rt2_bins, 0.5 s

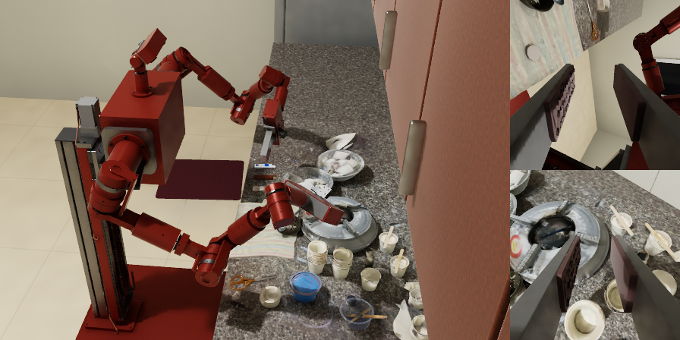R 583 -221 210, 53 58 -62, 74 -67 0, 23. L 359 68 193, -15 -88 -44, -8 -43 90, 30. Camera 495 -1560 1254, -8 82 -56, 99 10 0

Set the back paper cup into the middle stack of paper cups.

0 150 111 109 128 128 129 191 128 128 128 128 128 128 174
